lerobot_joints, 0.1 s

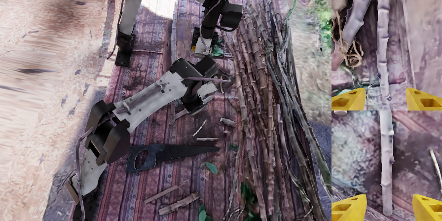R joints 48 132 120 -66 4 12, 340 34 101, 19 11 -98, 58 -81 2, 46. L joints -3 113 93 -71 6 92, 369 292 104, -2 -10 -100, -99 10 1, 40. Camera 274 -247 729, -4 35 -93, 99 12 0
{"right_j1.pos": 48.1, "right_j2.pos": 131.9, "right_j3.pos": 120.1, "right_j4.pos": -66.4, "right_j5.pos": 3.9, "right_j6.pos": 12.1, "right_grip.pos": 49, "left_j1.pos": -3.4, "left_j2.pos": 112.9, "left_j3.pos": 93.2, "left_j4.pos": -71.2, "left_j5.pos": 5.8, "left_j6.pos": 92.4, "left_grip.pos": 43}

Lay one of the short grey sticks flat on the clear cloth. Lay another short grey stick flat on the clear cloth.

{"right_j1.pos": 48.7, "right_j2.pos": 132.4, "right_j3.pos": 121.2, "right_j4.pos": -66.5, "right_j5.pos": 3.5, "right_j6.pos": 11.8, "right_grip.pos": 49, "left_j1.pos": -3.4, "left_j2.pos": 112.9, "left_j3.pos": 93.2, "left_j4.pos": -71.2, "left_j5.pos": 5.8, "left_j6.pos": 92.4, "left_grip.pos": 43}
